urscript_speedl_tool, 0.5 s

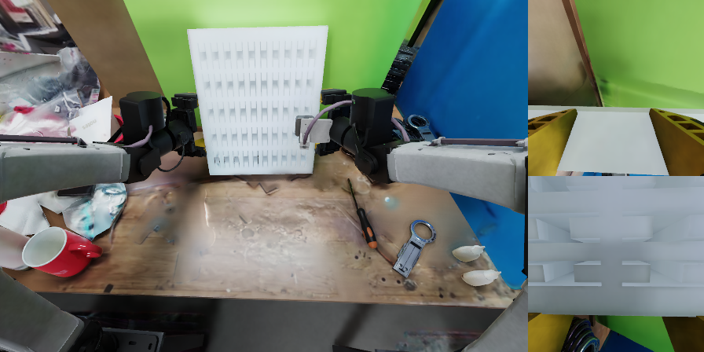R 136 425 452, -34 41 85, 0 -90 43, 93. L -165 430 449, 37 42 83, 0 -89 46, 93. Camera 565, -1 84 55, 100 1 0

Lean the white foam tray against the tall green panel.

speedl(in_tool([-0.033, 0.001, -0.012, 0.00, -0.01, 0.00]), a=5) # right
rq_move(1) # right
speedl(in_tool([0.033, 0.001, -0.013, 0.00, 0.00, 0.00]), a=5) # left
rq_move(1) # left
